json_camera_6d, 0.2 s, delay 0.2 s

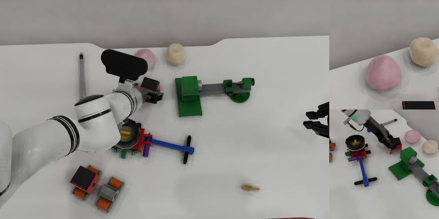R 297 21 666, -61 9 79, 41 -82 41, 16. L -48 -50 862, 21 -20 96, 94 30 -14, 56. Camera 796, 0 -45 -90
{"right": {"position": [0.297, 0.021, 0.666], "rotation": [-0.682, -0.567, -0.461, 0.406, -0.818, 0.407], "gripper": 0.016}, "left": {"position": [-0.048, -0.050, 0.862], "rotation": [0.259, -0.932, -0.253, 0.944, 0.300, -0.140], "gripper": 0.056}}

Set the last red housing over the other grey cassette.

{"right": {"position": [0.297, 0.021, 0.666], "rotation": [-0.683, -0.568, -0.460, 0.407, -0.818, 0.406], "gripper": 0.016}, "left": {"position": [-0.046, -0.053, 0.870], "rotation": [0.251, -0.934, -0.254, 0.946, 0.293, -0.142], "gripper": 0.047}}
